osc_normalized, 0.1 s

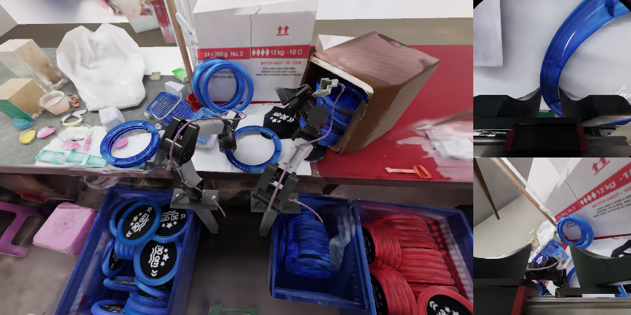R 298 -185 381, 84 47 28, 51 -52 -68, 86. L 255 50 27, 29 1 -96, 16 -99 4, 38. Camera -308 -52 866, 53 6 -85, 5 -100 -4

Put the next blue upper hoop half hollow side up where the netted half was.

[0.000, 0.000, 0.000, 0.000, 0.000, 0.000, -1.00, 0.002, -0.002, 0.001, 0.000, 0.000, 0.000, 1.00]
